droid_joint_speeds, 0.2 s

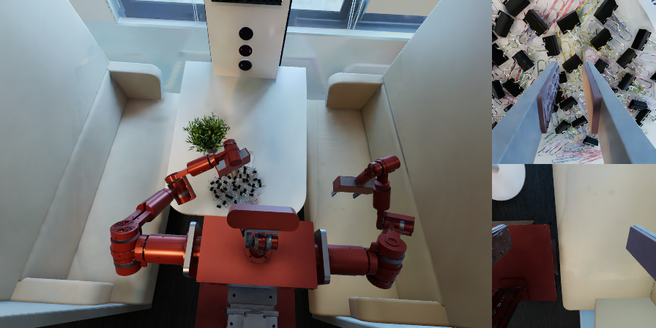R joints 141 -57 -100 -101 50 140 25, 331 -419 90, 4 0 -100, -2 -100 0, 94. L joints -136 -102 152 -80 -36 107 -103, 420 102 52, 3 -3 -100, 54 -84 5, 19. Camera -105 40 1201, 46 0 -89, 5 -100 2

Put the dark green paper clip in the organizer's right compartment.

[0.00, 0.00, 0.00, 0.00, 0.00, 0.00, 0.00, 0.00, 0.26, 0.09, 0.07, -0.34, 0.10, 0.25, 0.11, 0.81]
